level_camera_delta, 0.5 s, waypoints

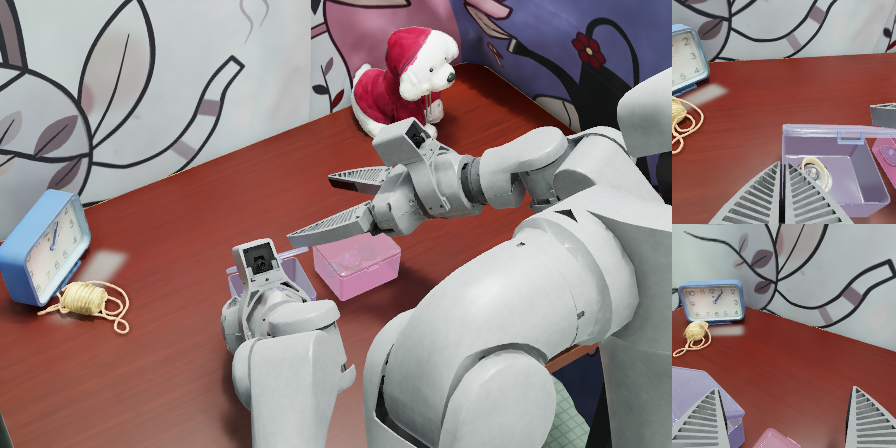R -26 907 1013, -79 50 35, 40 0 92, 118. L -120 951 882, -29 61 74, 92 -3 38, 1. Base. Camera 1004, 0 68 74, 100 0 0

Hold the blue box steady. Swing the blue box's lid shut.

R500500500500500499501 L499500500500500499516 B499499500
